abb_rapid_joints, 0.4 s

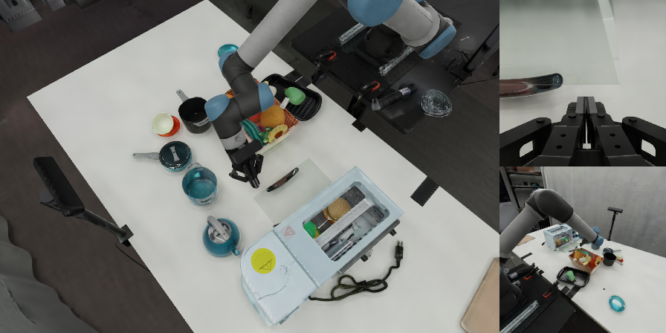R joints -196 -37 80 -124 -52 -105, 746 76 63, 5 62 -78, 100 -8 0, 1. Camera 1043 380 1018, -30 -33 -89, -74 67 0
MoveAbsJ [-196.5,-36.6,79.7,-123.6,-52.2,-105.0], vmax, fine, tool0;
g_MoveTo 1.0;

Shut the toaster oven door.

MoveAbsJ [-195.0,-35.0,78.6,-125.1,-50.8,-103.2], vmax, fine, tool0;
g_MoveTo 0.2;
